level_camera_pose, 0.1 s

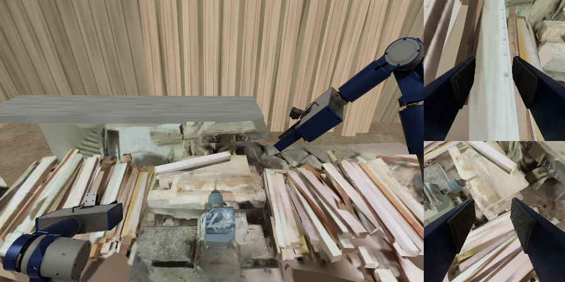R 204 307 491, -49 82 29, 50 -1 87, 42. L -318 492 414, -10 60 79, 99 0 13, 43. Base. Camera 494, 0 53 85, 100 -1 0
R551577373451582529550499587042 L421623353490560579599500513043 B500500500

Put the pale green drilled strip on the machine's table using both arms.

R551577373451582529550499587041 L421621353489561578599500513000
